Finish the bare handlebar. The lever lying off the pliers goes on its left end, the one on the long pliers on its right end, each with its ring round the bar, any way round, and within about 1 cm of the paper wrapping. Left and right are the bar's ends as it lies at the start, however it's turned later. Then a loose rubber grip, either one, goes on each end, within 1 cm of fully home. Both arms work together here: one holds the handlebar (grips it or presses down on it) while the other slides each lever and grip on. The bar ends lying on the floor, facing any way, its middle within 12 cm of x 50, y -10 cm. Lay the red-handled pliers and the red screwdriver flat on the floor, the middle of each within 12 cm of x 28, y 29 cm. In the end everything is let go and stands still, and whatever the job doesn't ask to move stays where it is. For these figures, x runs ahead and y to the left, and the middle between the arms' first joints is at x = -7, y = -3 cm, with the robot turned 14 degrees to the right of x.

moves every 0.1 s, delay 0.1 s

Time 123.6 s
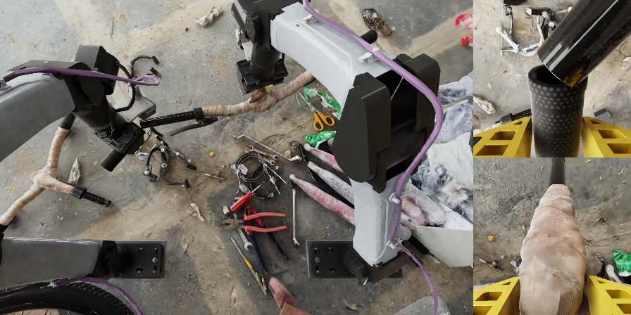C575 R513640336497600509595500532043 L435639298497600497582501443031

L504492512503499499490
L504491512504499499490
L504491511504499500490
L504491511504499500490
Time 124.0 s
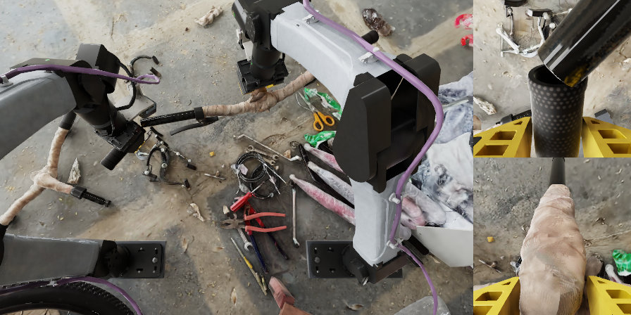C575 R513640336497600509595500531043 L435639298497600497582501443031

L504491511504499499490
L504492510503499499490
L503494508503499499490
R498500498 L503497505
R498500498 L503499503
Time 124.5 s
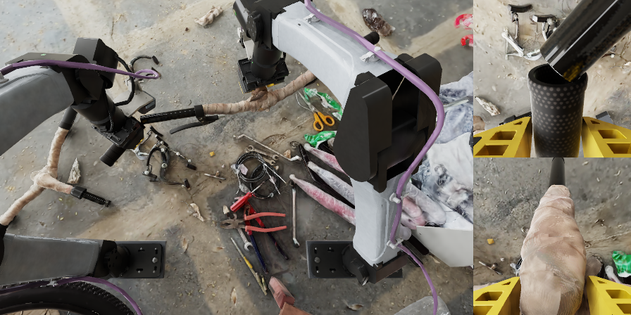C575 R513639336497599510595500530043 L435637300497600499583502444031

R498500498 L503500502
R498500498 L502500502
R498500498 L502499502
R498500498
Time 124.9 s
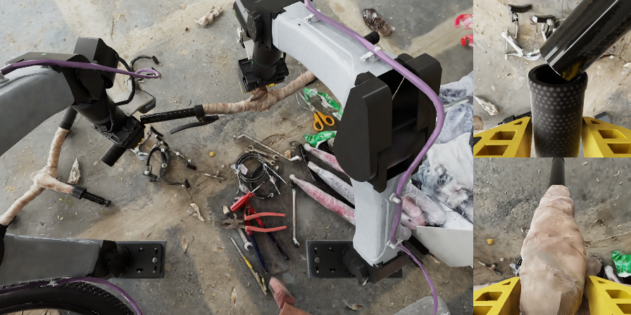C575 R513639336497599510595500531043 L435637300497600499583502445031

R498500498 L501500500500505500490
R498500498 L501500500500510500490
R498500498 L499500502500517500490
R498500498 L497500504500523500490
R498500498 L495500506500527500490
L492501506499528501490
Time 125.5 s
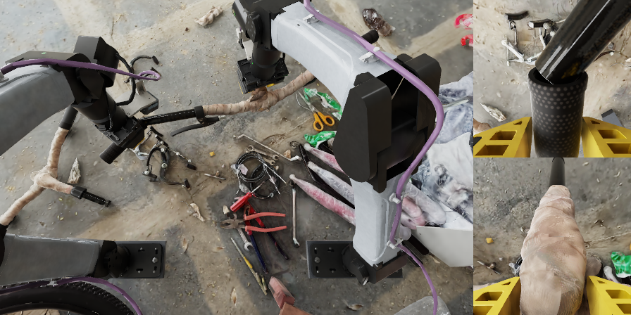C575 R513639336497599510595499532043 L435637301497600500571502430031

L492502507499529501490
L492502507499530500490
L493502507498530500490
L494503507498530500490
